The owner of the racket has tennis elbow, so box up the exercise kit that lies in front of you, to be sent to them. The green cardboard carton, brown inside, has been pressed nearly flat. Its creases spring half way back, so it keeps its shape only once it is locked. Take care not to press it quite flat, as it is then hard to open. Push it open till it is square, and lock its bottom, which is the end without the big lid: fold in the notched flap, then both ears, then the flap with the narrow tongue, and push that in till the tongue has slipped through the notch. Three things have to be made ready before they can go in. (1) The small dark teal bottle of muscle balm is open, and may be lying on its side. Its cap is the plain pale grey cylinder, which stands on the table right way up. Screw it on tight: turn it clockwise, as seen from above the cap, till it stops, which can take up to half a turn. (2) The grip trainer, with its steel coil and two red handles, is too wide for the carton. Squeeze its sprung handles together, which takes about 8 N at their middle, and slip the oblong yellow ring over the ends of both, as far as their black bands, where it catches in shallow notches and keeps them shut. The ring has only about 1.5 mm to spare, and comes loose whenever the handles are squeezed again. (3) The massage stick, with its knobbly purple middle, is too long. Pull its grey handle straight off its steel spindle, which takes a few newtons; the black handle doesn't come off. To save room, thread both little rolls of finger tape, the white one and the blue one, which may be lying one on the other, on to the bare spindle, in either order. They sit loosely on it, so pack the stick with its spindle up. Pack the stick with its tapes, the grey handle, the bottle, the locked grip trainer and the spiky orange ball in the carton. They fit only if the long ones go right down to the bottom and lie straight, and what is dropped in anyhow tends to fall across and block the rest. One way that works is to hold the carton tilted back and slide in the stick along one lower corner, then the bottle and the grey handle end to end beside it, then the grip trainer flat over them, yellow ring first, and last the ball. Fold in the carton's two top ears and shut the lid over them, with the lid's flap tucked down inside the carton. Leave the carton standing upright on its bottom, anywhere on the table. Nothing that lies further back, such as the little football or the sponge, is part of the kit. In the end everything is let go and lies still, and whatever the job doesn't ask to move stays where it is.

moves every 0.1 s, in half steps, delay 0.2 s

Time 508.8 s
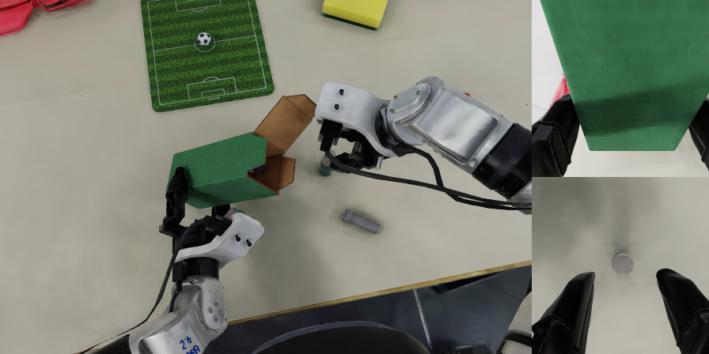C570 R523653315457589513532502595046e567601276 L478655306497517598560579488064e445637237

R494516501
R494516501
R492516500
R492516500
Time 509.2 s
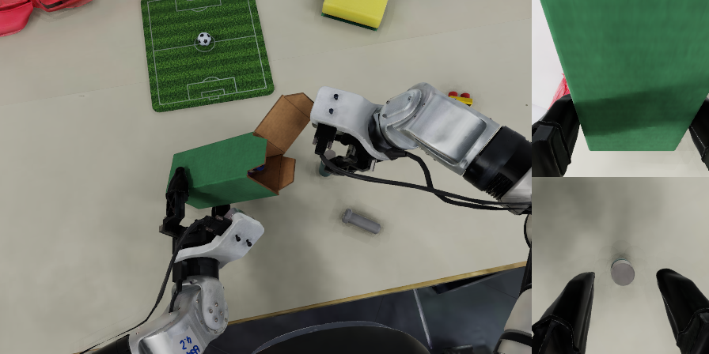C570 R522657315456589513532502595046e566603277 L478655306497517598560579488064e445637237

R494514501
R496510501
R498504500
hold
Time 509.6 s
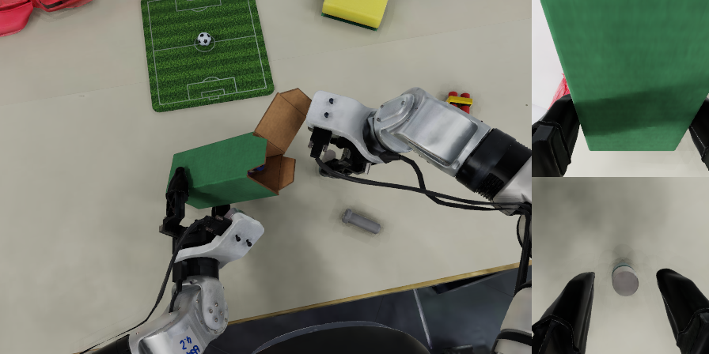C570 R521659316456589513532502595046e565605277 L478655306497517598560579488064e445637237

hold
hold
R498502498500500500460
R498502500500500500460
R498500500500500500469
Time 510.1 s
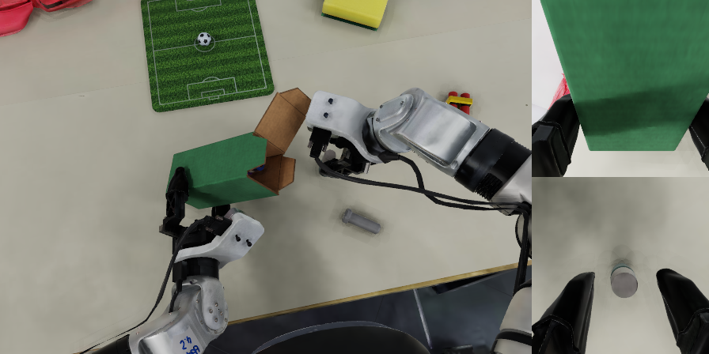C570 R521659316456589514533502595032e565605277 L478655306497517598560579488064e445637237

R498500498500498500483
R498500498500498500483
R498500500500500500483
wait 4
R495458493500496508490
R494414489501494516490
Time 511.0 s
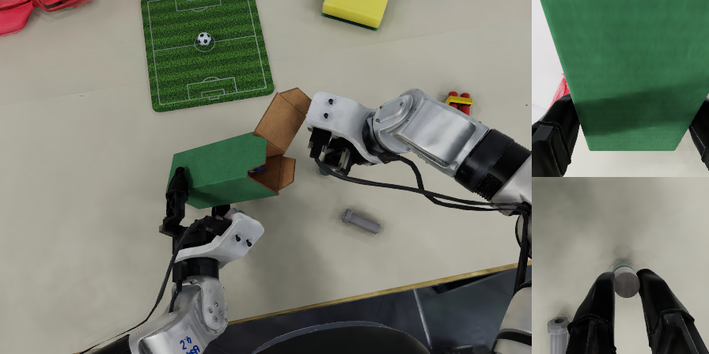C570 R521659316457589514533501595018e566604277 L478655306497517598560579488064e445637237

R490406480502492531490
R483422472504490542490
R480438468505486548490
R476438467505484548490
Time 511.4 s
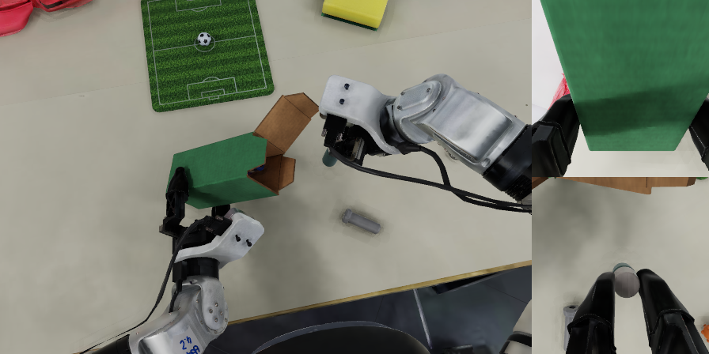C570 R522648315448584515531503595018e570601274 L478655306497517598560579488064e445637237

R475436469507484548490
R477436469507486550490
R479434470509486550490
R479432470509486550490
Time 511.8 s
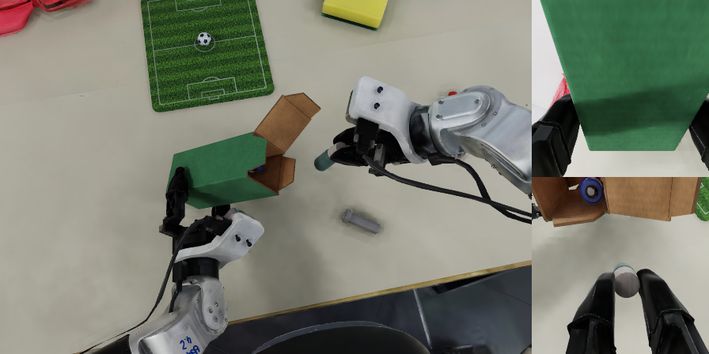C570 R520639309427567512524508597018e578600267 L478655306497517598560579488064e445637237

R481432472509486550490
R483432472509488550490
R482448478507490540490
R483464485507492528490
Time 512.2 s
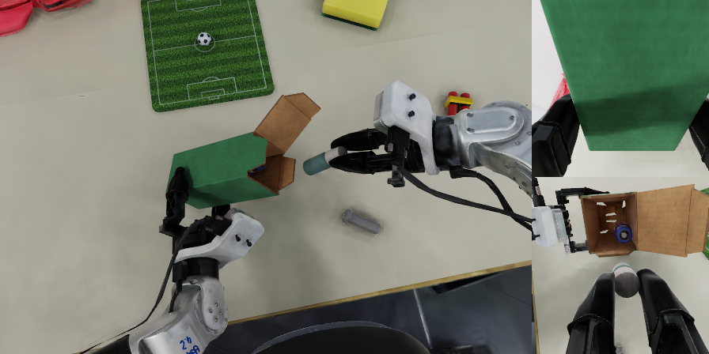C570 R518629304409541508513510599018e582601262 L478655306497517598560579488064e445637237

R481478490504494521490
R483484491503496519490
R483486491503496519490
R491488494502498513490
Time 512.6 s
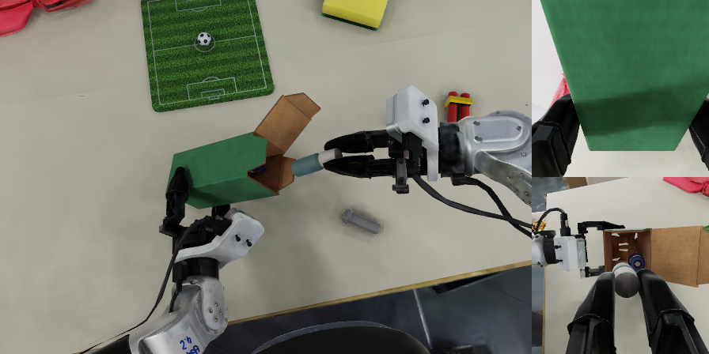C570 R515626301404528505508509599018e583602261 L478655306497517598560579488064e445637237

R494490497500500508490
R498492500
R500494500
R502494500
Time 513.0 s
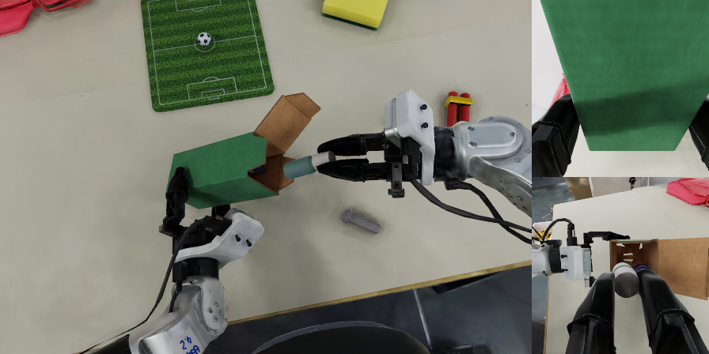C570 R514625301403523504507509599018e583603261 L478655306497517598560579488064e445637237

R502494500
R502494500
R502494500
R502494500
R500496500
hold
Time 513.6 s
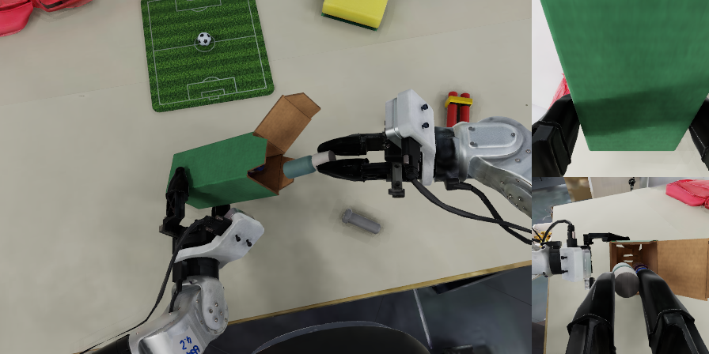C570 R514625301403523505507509599018e583603261 L478655306497517598560579488064e445637237

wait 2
R481518503498496500490
R464538506496494497490
R456552508495494493490
R464552509498496491490
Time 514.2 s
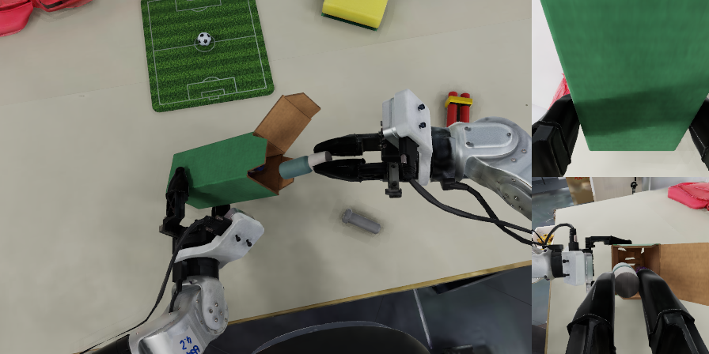C570 R510626300402520501503510599018e582605263 L478655306497517598560579488064e445637237

R474538507499496494490
R481532505499496494490
R481526505499496494490
R481524505
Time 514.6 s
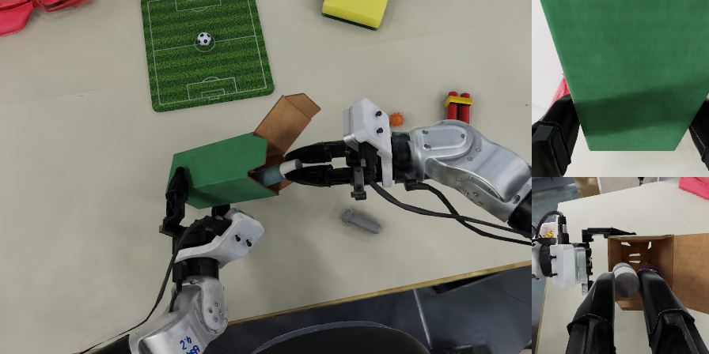C570 R505633301403523499501512599018e578610268 L478655306497517598560579488064e445637237

R485518503
R489516502499498496490
R490514500
R488514500
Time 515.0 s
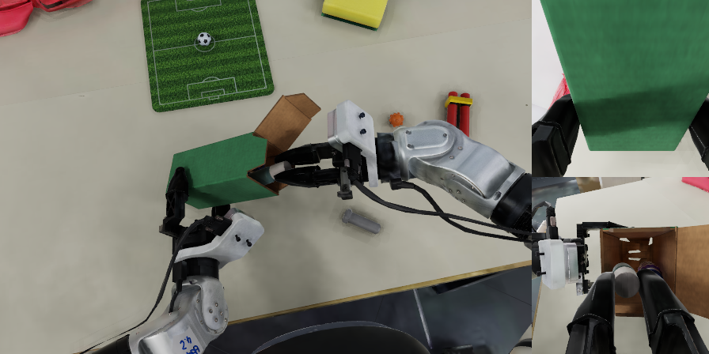C570 R502636302403524497501513599018e575612270 L478655306497517598560579488064e445637237

R488514500
R486516501500496498490
R490512500
R496508501
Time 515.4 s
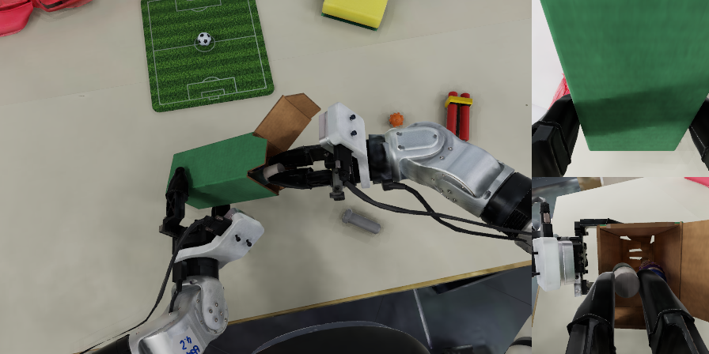C570 R500639302403525496500515599018e574613271 L478655306497517598560579488064e445637237

hold
hold
R496502497
R496502497
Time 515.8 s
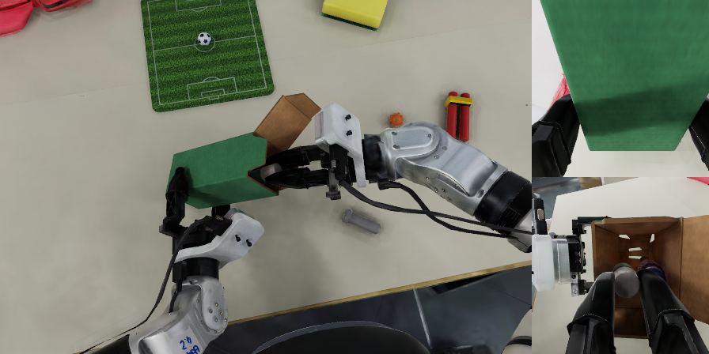C570 R500639302403525496500515599018e573614271 L478655306497517598560579488064e445637237

hold
hold
hold
hold
hold
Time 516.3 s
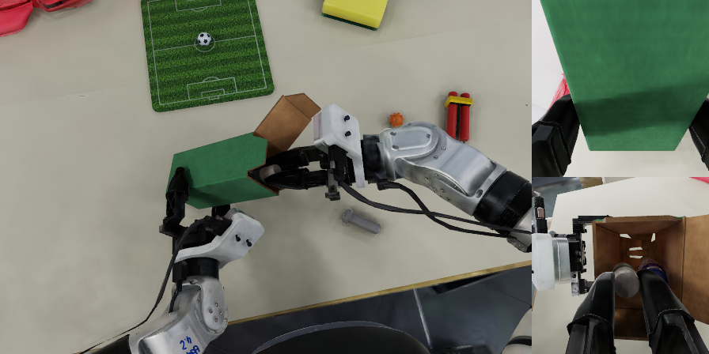C570 R499640302403525495499514599018e573614271 L478655306497517598560579488064e445637237

hold
R500498500500500500514
R500498500500500498511
R500500500500500500508
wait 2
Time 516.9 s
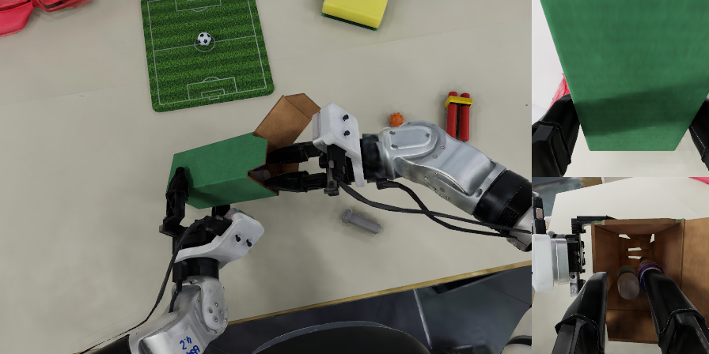C570 R499639303403526496499514599028e573614272 L478655306497517598560579488064e445637237

hold
hold
hold
hold
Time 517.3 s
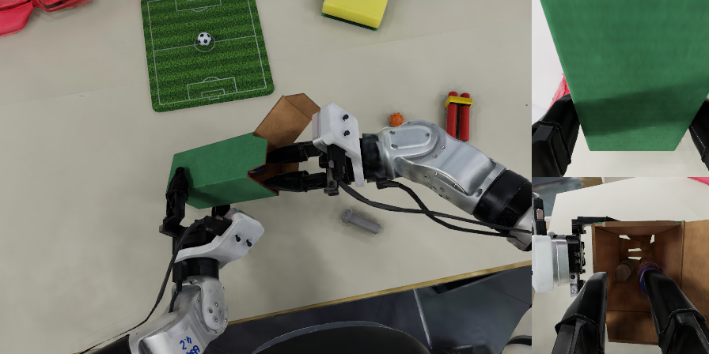C570 R499639303403525496499513599028e573614272 L478655306497517598560579488064e445637237

hold
R517486497
R533470496
R542458496
R541452498
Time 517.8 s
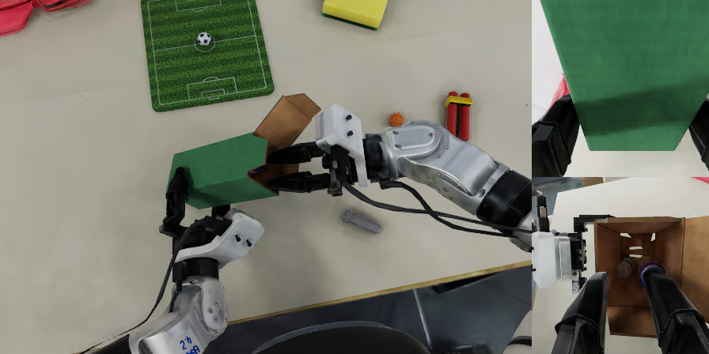C570 R502638302404527495499514599028e575612270 L478656306497517598560579488064e445637237

R553474490501510496500
R564498484504518491500
R568514476505522487500
R561522477506522489500
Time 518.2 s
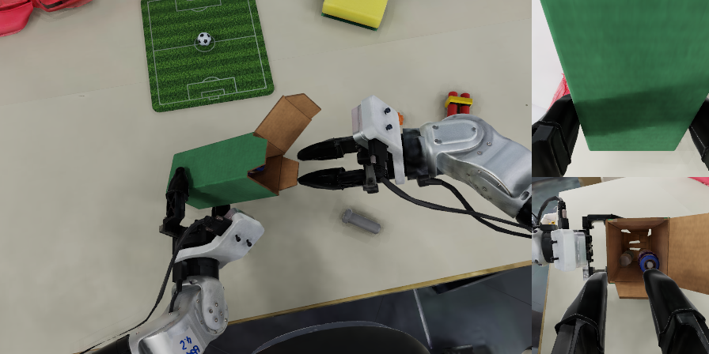C570 R513635300405531501505514599028e580607264 L478656306497517598560579488064e445637237

R559528478506522489500
R561536479506522489500
R541524487506514491500
R539532489506514491500
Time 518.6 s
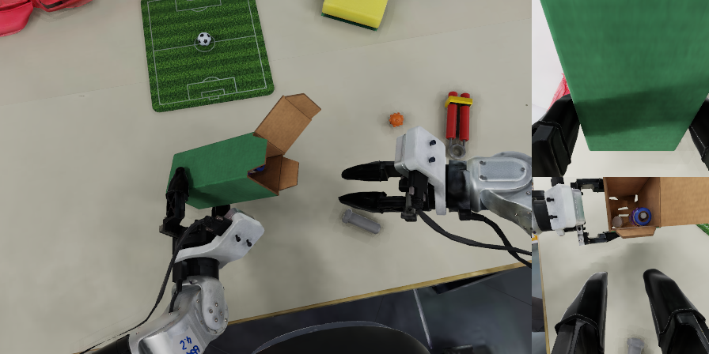C570 R525640296409538514520510598028e586601255 L478656306497517598560579488064e445637237

R545544488504516491500
R556556484502518488500
R541540489504514491500
R536536494504512491500
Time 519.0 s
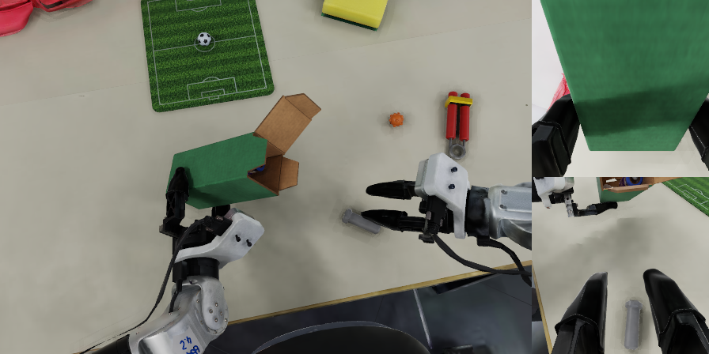C570 R532647293412543522528507596028e587599251 L478656306497517598560579488064e445637237

R536534494504512491500
R534536494501512492500
R530530493501510494500
R525526495501508494500
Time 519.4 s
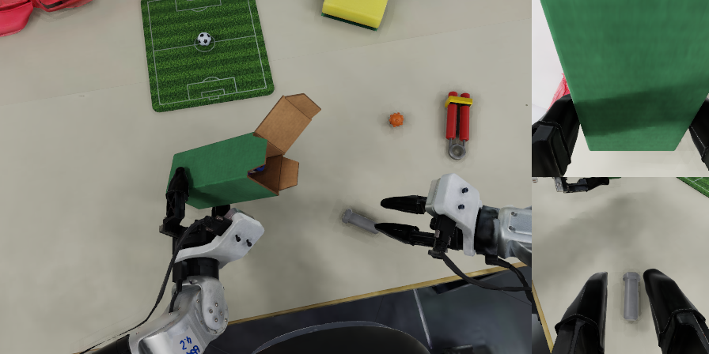C570 R536652292415545527533505594028e588599250 L478656306497517598560579488064e445637237

R521522494499506494500
R519522495499506494500
R519520495499506496500
R519520495499506496500
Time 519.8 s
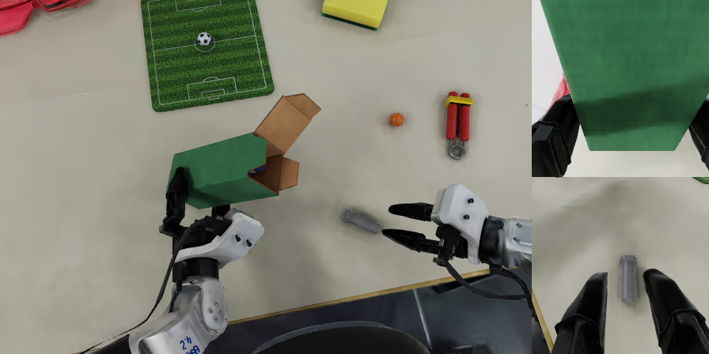C570 R539655291417546530536503593028e588599250 L478656306497517598560579488064e445637237

R519520495499506496500
R515516495499506496500
R513512496499504496500
R511508496
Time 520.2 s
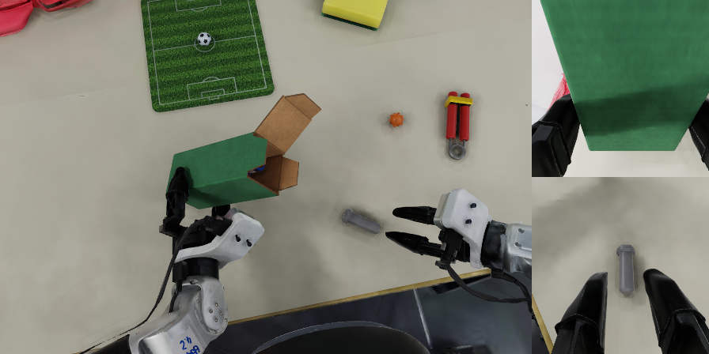C570 R541657291418547532538502593028e588600250 L478656306497517598560579488064e445637237

R511508498
R511508498
R511508498
R509508498
R509508496
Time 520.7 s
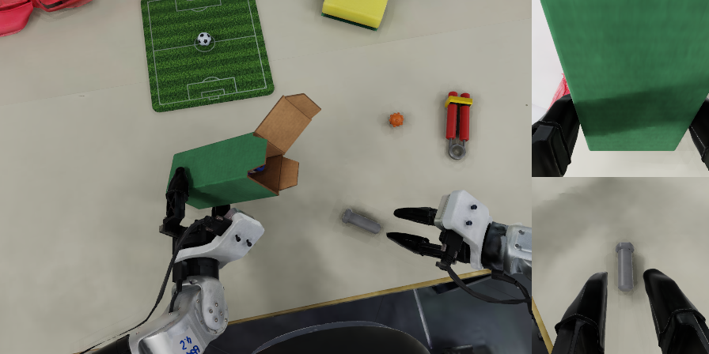C570 R541657291418547533538502592028e588600250 L478656306497517598560579488064e445637237

R509508496
R509508496
R509508498
R509508498
R509506498
R507506497
R507504497
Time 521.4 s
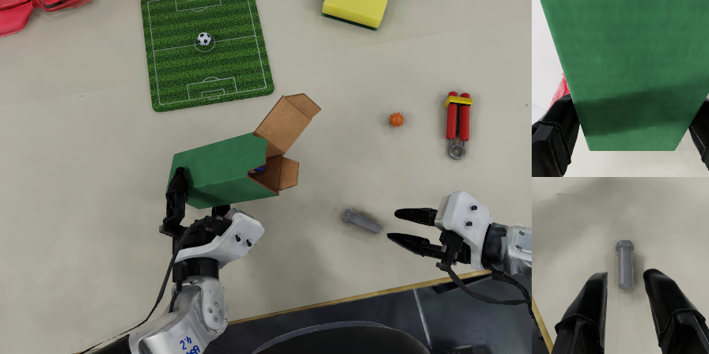C570 R541658291418548533538502592028e588601250 L478655306497517598560579488064e445637237

R506504499
R506504499
R508506500
R506504499
R506504499
R506504499
R506504499
R506504499
R506504499
R506504499
R506504499
R497522504498504498516
R490536508499504496516
R488542510499504494509
R494536511499504494500
R499526508
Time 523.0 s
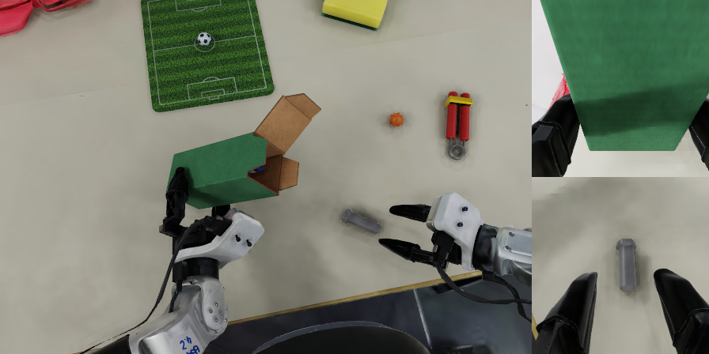C570 R539662291419548534539502592043e588604251 L478655306497517598560579488064e445637237

R499520506
R497518504
R495518503
R495516505
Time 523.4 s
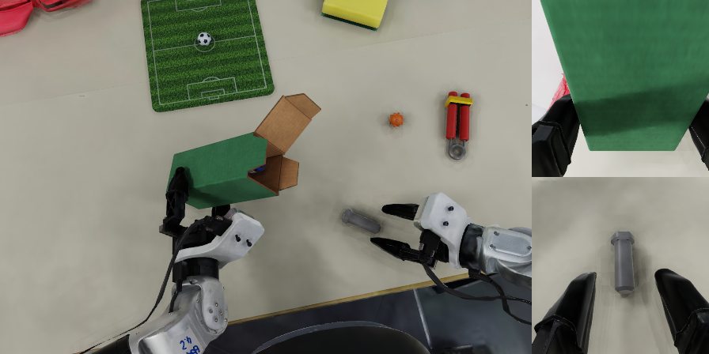C570 R538666293420549534540502591044e588607252 L478655306497517598560579488064e445637237

R495516505
R495516505
R500512502
R502508500
